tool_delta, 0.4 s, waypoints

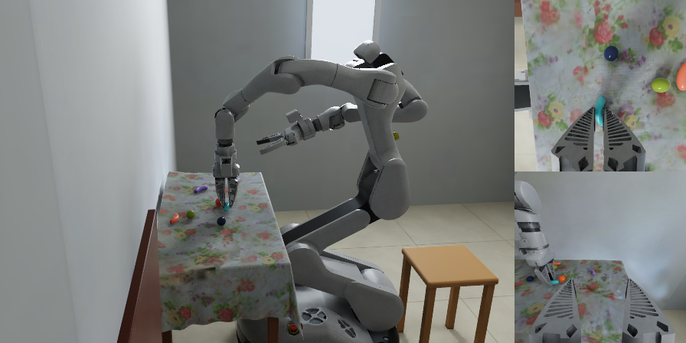R 15 639 2056, -93 36 -10, -11 -1 99, 119. L -116 787 1792, 1 100 0, -100 1 -10, 19. Camera 811, 0 34 94, 100 0 0

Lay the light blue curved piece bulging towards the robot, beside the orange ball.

L501501506500500500498
